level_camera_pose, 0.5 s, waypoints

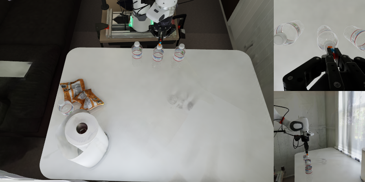R 118 684 646, 0 100 -1, 100 0 1, 11. Camera 924, 0 89 45, 100 0 0
R530671411500600499600500501011

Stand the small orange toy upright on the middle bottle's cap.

R530673411500600500600500501000
